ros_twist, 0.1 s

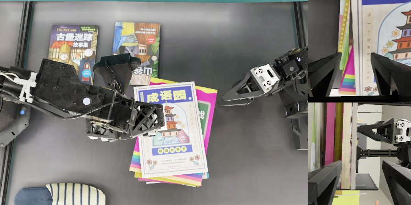R 3 -155 179, -51 86 3, -3 -5 100, 48. L -70 52 199, 1 -15 -99, 12 -98 15, 36. Camera -169 0 809, 25 2 -97, 2 -100 -2

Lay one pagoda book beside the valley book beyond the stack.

right_twist: {linear: {x: -0.023, y: 0.012, z: -0.002}, angular: {x: -0.02, y: 0.03, z: 0.02}}
right_gripper: {position: 0.048}
left_twist: {linear: {x: -0.005, y: -0.004, z: -0.005}, angular: {x: 0.00, y: 0.00, z: 0.00}}
left_gripper: {position: 0.036}
